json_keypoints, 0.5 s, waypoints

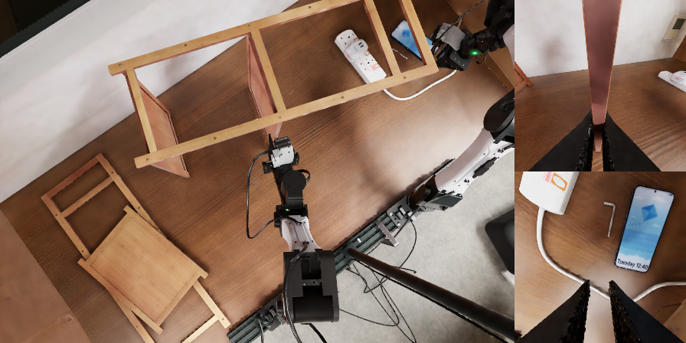R 310 -554 84, 22 12 -97, 42 -91 -1, 24. L 416 11 116, 91 -34 -24, -35 -94 2, 10. Camera 293 165 950, 8 -7 -99, -59 -80 1
{"right": {"points": [283.3, -567.5, 200.3, 300.9, -533.6, 84.4, 319.4, -573.5, 83.9]}, "left": {"points": [306.7, 52.3, 144.7, 410.3, -3.1, 115.9, 420.8, 25.0, 115.5]}}

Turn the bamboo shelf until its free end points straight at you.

{"right": {"points": [283.3, -567.4, 200.3, 300.9, -533.6, 84.4, 319.4, -573.5, 84.0]}, "left": {"points": [285.8, 106.8, 145.3, 360.7, 17.2, 115.9, 375.0, 31.5, 115.8]}}
